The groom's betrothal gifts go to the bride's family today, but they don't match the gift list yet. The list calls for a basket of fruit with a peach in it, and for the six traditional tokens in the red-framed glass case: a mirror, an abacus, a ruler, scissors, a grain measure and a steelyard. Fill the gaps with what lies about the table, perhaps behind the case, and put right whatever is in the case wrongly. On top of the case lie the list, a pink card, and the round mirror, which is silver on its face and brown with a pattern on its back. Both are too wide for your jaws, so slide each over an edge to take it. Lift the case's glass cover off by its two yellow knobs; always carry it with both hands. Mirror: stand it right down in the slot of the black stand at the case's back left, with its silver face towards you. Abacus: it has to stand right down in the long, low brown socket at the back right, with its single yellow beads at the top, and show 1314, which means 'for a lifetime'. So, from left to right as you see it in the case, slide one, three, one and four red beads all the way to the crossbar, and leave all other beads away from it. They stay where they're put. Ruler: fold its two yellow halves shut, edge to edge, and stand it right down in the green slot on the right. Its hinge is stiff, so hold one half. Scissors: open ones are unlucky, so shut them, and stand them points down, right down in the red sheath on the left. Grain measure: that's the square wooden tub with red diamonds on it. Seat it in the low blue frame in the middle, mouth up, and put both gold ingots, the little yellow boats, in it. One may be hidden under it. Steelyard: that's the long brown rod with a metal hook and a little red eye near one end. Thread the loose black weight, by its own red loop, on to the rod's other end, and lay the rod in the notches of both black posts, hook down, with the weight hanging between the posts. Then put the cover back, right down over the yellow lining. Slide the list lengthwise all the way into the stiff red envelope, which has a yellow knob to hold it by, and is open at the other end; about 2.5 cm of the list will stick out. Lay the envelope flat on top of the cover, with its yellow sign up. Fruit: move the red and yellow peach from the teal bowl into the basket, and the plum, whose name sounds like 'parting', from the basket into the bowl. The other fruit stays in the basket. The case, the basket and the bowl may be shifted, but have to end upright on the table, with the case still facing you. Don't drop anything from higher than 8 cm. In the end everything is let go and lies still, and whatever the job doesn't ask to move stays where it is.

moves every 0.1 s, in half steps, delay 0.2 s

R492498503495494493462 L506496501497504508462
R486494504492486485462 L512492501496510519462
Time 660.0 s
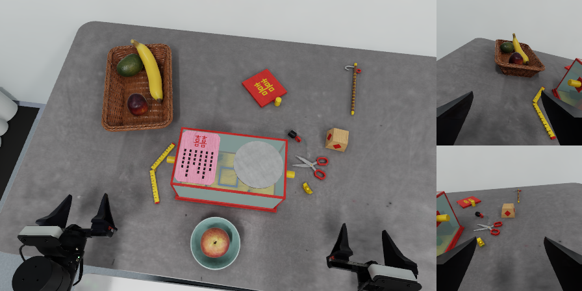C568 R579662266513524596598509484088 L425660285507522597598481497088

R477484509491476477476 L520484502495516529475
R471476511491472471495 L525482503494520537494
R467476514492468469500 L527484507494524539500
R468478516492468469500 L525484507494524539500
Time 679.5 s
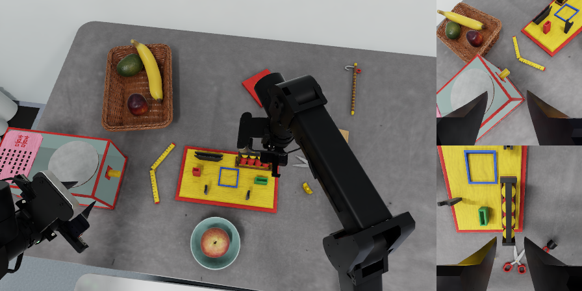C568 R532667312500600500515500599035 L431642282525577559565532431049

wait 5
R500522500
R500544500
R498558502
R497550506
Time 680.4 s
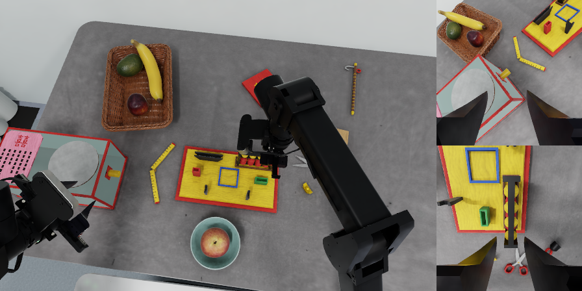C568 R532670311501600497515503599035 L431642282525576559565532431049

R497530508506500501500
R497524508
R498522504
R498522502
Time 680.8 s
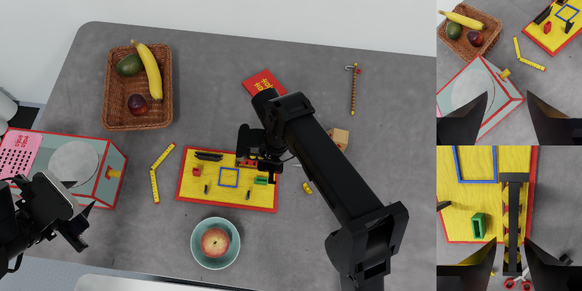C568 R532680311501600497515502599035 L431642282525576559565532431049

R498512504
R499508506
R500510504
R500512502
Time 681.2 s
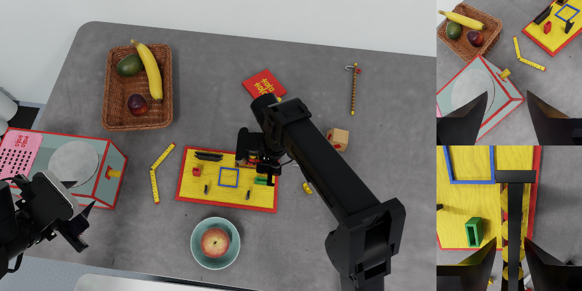C568 R532684311501600498515502599035 L431642282525576559565532431049

R500512502
R500512502
R500514502
R500508502
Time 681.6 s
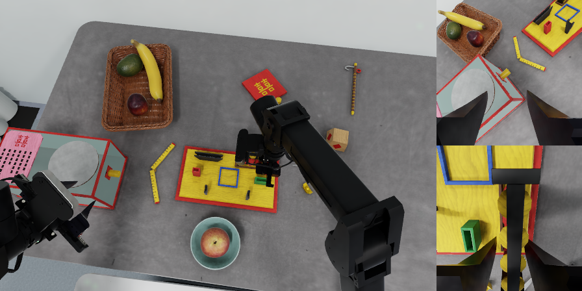C568 R532687311500600498515502599035 L431642282525576559565532431049

hold
R500502502500498500478
R500502500500498500478
R500502500500500500486
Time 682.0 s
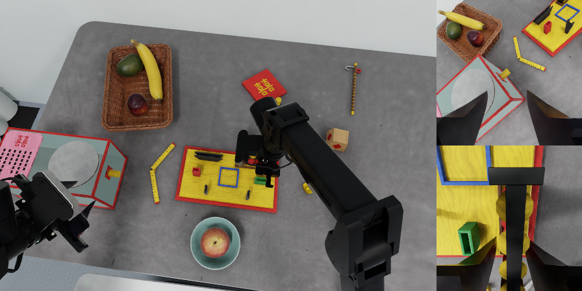C568 R532688311500600499515501599035 L431642282525576559565532431049

R500502500500500500495
R500502500500500500495
R500502500500500500495
R500502500500500500505
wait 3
R500496500
R500490500
R500486500
R500482500
R500484500
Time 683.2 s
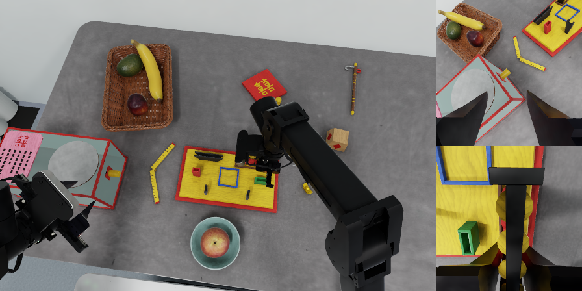C568 R532688311500600499514501599018 L431642282525576559565532431049

R500486500
R500488500
R500488500
R500488500
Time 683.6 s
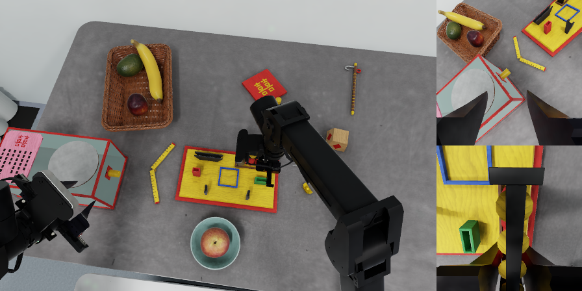C568 R532687311500600499514501599018 L431642282525576559565532431049

R500488500
R500492500
R500494500
R500494502
R500496502
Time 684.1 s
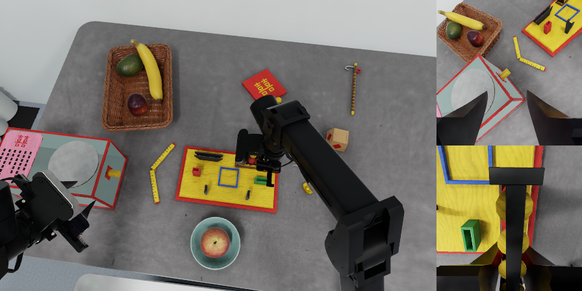C568 R532686311501600498514502599018 L431642282525576559565532431049

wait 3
R500504500
R500510500
R500514500
R498516500
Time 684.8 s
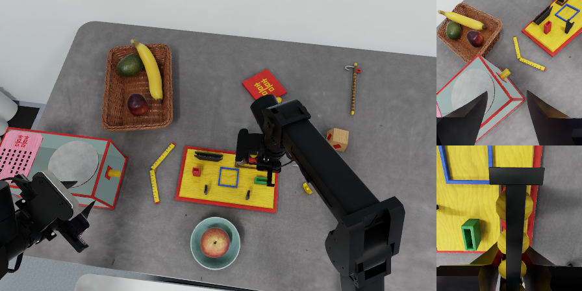C568 R532686311500600498514501599018 L431642282525576559565532431049

R500512500
R500508500
R500508498500500500514
R500508498500500500509
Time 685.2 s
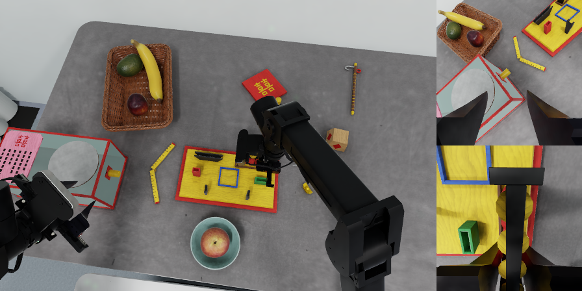C568 R532687311500600499514501599018 L431642282525576559565532431049

R500506498
hold
hold
hold
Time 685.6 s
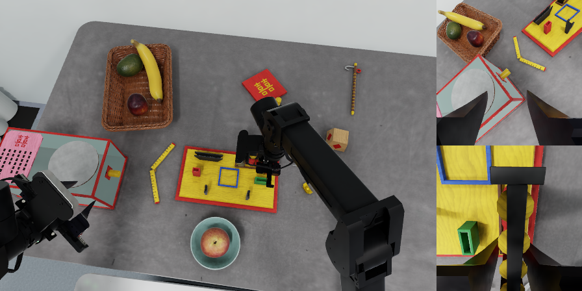C568 R532688311500600499514501599027 L431642282525576559565532431049

R500502500500500496500
R498502500499500492500
R498502500499500490500
R498502496497500490500
R498502496497502492500
R498502496497502490500
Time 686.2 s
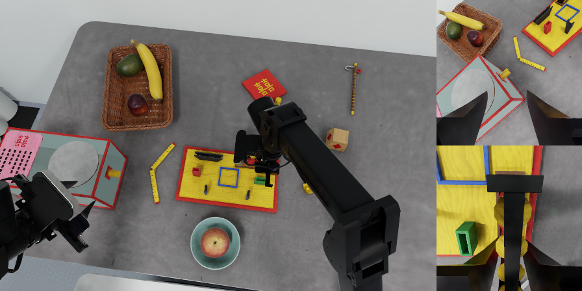C568 R532688312504600500513500599027 L431642282525576559565532431049

R498502496497500490500
R500502496497500490500
R500502496497502494500
R500502496
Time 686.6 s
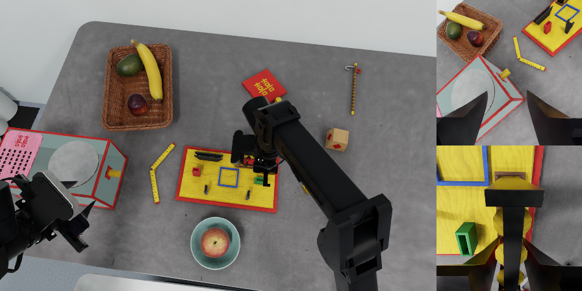C568 R532687312509600499513500599027 L431642282525576559565532431049

R500502496498500498485
R500502496498500498485
R500502500500500498492
R500502500500500500495
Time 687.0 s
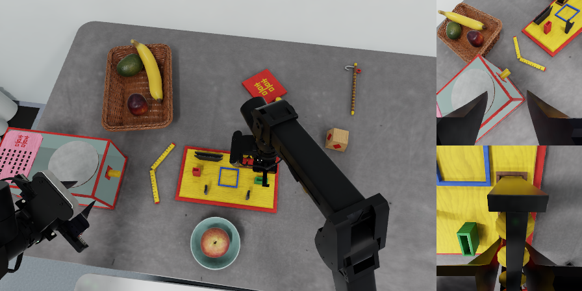C568 R532688311510599498514501599019 L431642282525576559565532431049

R500502500500500500495
R498502500500500500495
R500496500500500500505
R500490500
R500486500
R500482500
R500486500
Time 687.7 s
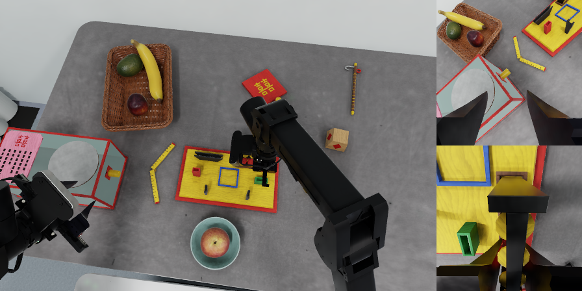C568 R532687311511599498514501599017 L431642282525576559565532431049

R500492500
R500494500
R500494500
R500494500
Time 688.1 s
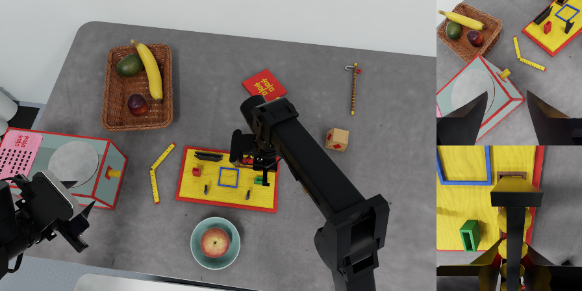C568 R532686311511599498514501599017 L431642282525576559565532431049

R500494500
R500494500
R500496500
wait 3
R500496500
R500494500
R500494500
hold
R498498500500500500514
R498498500500500500511
R500500500500500500506
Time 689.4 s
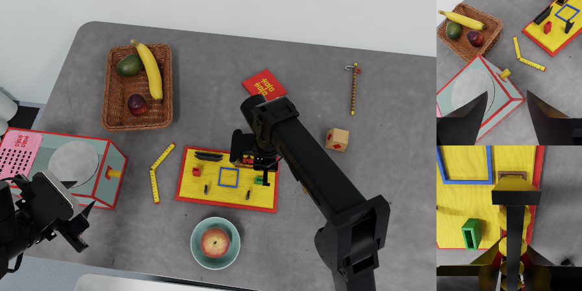C568 R532685311511599497514501599019 L431642282525576559565532431049

hold
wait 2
R492492503500500502500
R482484504501500506500
R476482501501500508500
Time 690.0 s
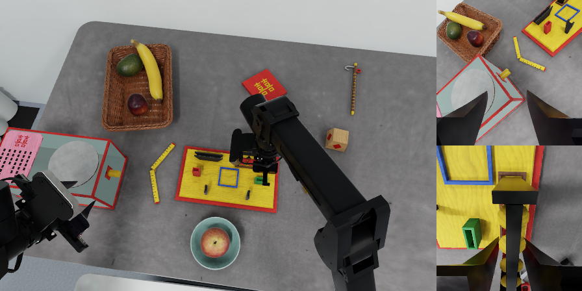C568 R531684311511599498513501599028 L431642282525576559565532431049

R475486497499500508500
R484492498499500506500
R492498499
R498504496496500500484
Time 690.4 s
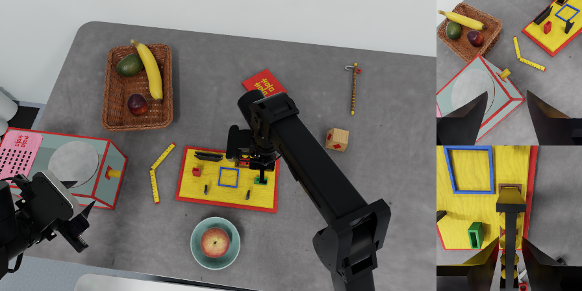C568 R528681312507600500513500599028 L431642282525576559565532431049

R498504498498500500484
R500506498498500500491
R500508498
R500506498
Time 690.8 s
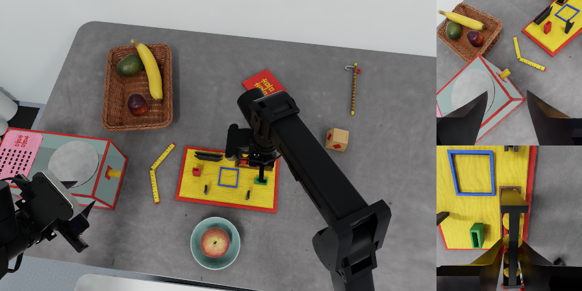C568 R527680312506600499513500599016 L431642282525576559565532431049

R500506498
R500500498498500500506
R500496498
R498490498
R498486498
R500488498
R500490500
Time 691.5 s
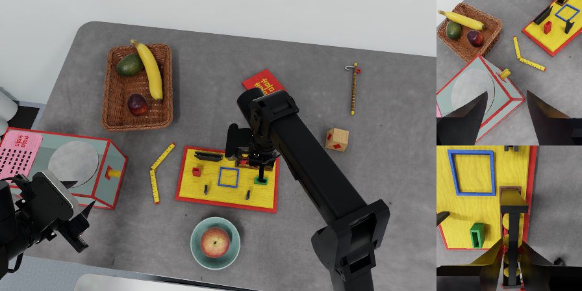C568 R527679312506600498514501599015 L431642282525576559565532431049

R500492502
R500492502
R500500500
hold
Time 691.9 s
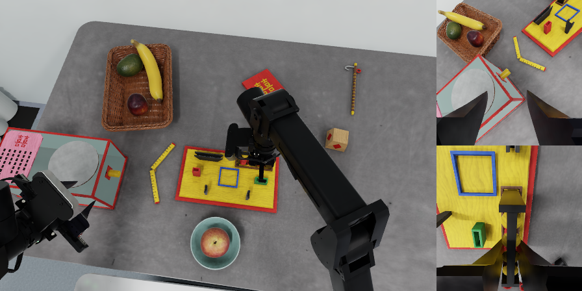C568 R527679312506600498514501599014 L431642282525576559565532431049

hold
hold
hold
R500498500500500500515
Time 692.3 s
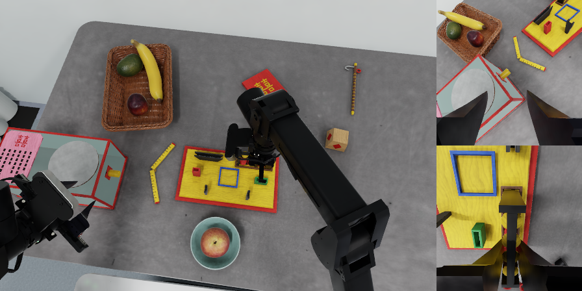C568 R527679312506600498514501599014 L431642282525576559565532431049

R500498500500500500515
R500498500500500500509
hold
hold
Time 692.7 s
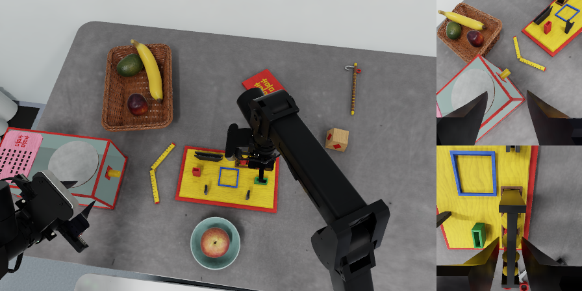C568 R527679312506600498514501599027 L431642282525576559565532431049

hold
R500508502
R500514502
R498514502
R498508502
R500506502
R500504502
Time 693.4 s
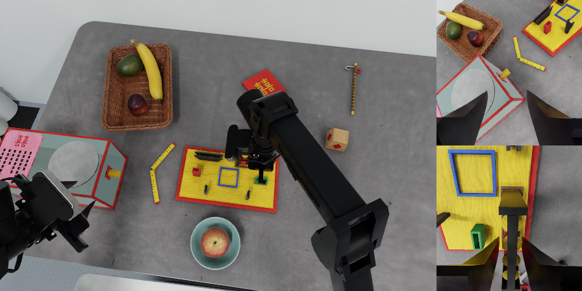C568 R527681312506600498514501599028 L431642282525576559565532431049

R500504502
R500504500500500500484
R500502502502500500484
R500500502502500500491
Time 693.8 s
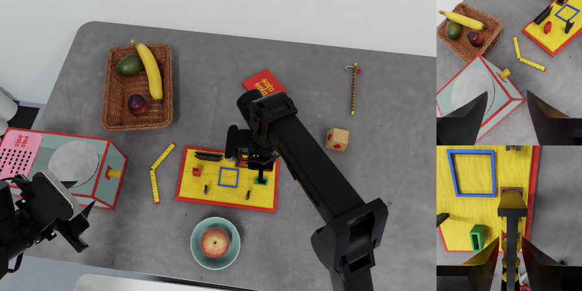C568 R527681312506600498514501599025 L431642282525576559565532431049

R500498500500500500495
R500500500500500500495
R500500500500500500495
R500494500500500500505
R500490500
R500488502
R500488500
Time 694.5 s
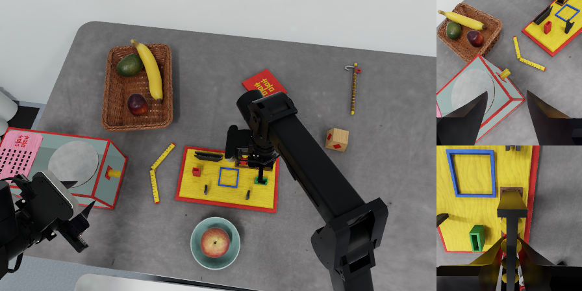C568 R527681312506600498514501599017 L431642282525576559565532431049

R500490500
R500488500
R500492500
R502496500
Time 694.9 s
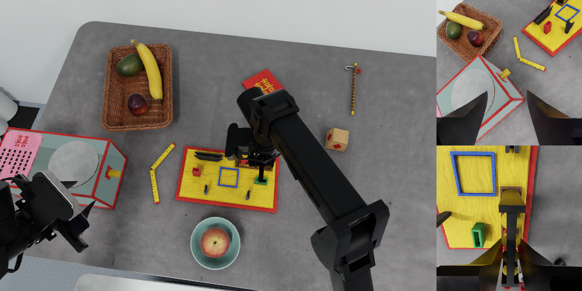C568 R527679312506600498514501599017 L431642282525576559565532431049

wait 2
R500500500
R500502500
R502504500
R500504500
R500504500
hold
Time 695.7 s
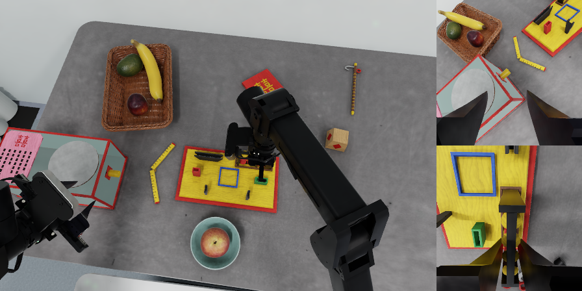C568 R527679312506600498514501599017 L431642282525576559565532431049

hold
hold
R502502498500500500514
R502502498500500500511
R500498500502500500507
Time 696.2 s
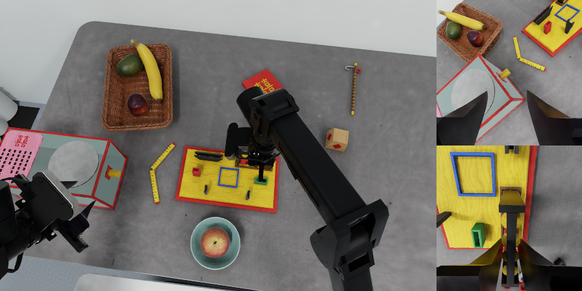C568 R527679312506600498514501599019 L431642282525576559565532431049

R500494502
R500496500
hold
R492508501
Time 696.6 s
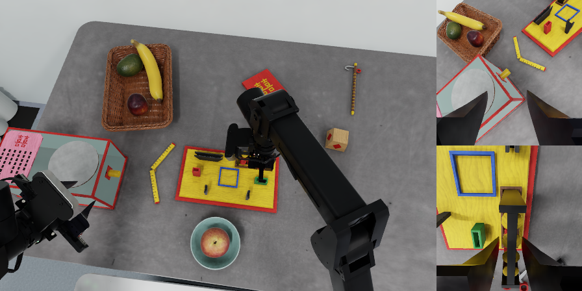C568 R527679312506600498514501599028 L431642282525576559565532431049

R486518502
R480524502
R480532502
R488524501
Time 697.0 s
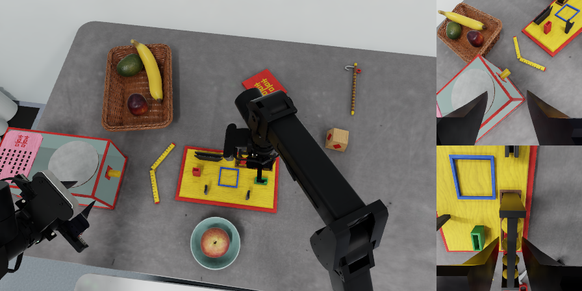C568 R526680312506600499513500599028 L431642282525576559565532431049

R488518503
R488518503
R488522501
R492516501
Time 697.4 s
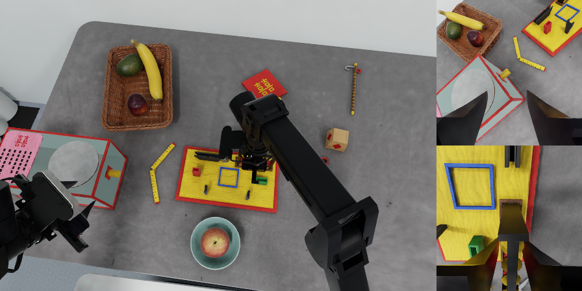C568 R523684313506600499513500599028 L431642282525576559565532431049

R496510500
R498508500
R500508500
R500506500
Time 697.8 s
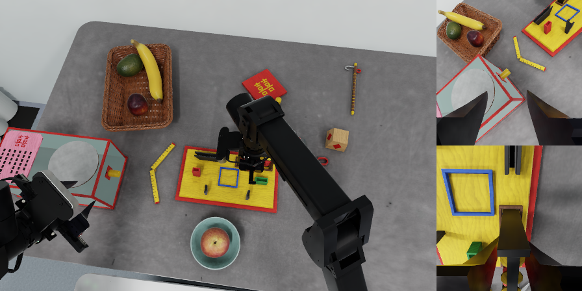C568 R522685313506600499513500599028 L431642282525576559565532431049

R500506500498500500484
R500506500498500500484
R500504498498500500491
R500502500500500500495
R500502500500500500495
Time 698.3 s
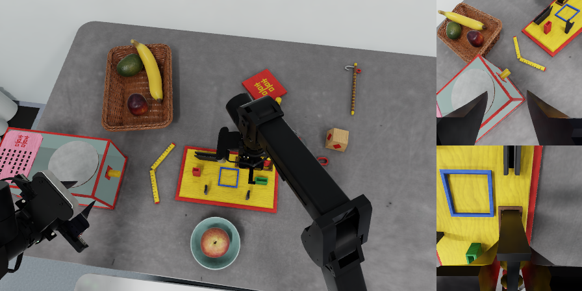C568 R522686313506600499513500599017 L431642282525576559565532431049

R500502498500500500495
R500496498498500500505
R500490500
R500486498
R500482498
R500486498
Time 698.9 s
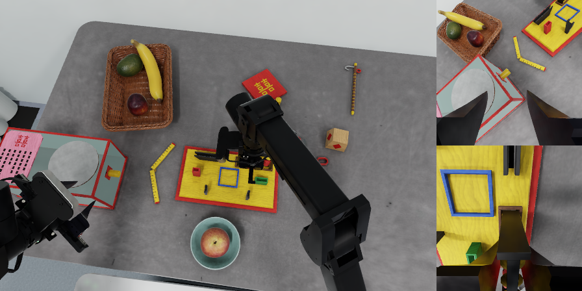C568 R522685313506600498513501599017 L431642282525576559565532431049

R500490498
R500494498
R500494498
R500494498
